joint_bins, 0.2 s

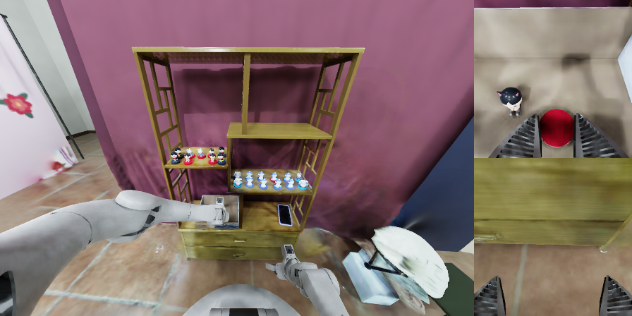R joints -68 0 -1 -102 0 -54 1, 427 -204 -70, 50 4 -86, 3 -100 -4, 119. L joints -14 23 114 -64 -116 -1 36, 671 118 20, 62 -1 -79, -1 -100 0, 42. Base. Camera 32 25 784, 89 0 -45, 0 -100 1

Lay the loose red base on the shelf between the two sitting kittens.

128 128 128 128 128 128 128 253 126 133 128 116 128 128 133 81 128 128 128
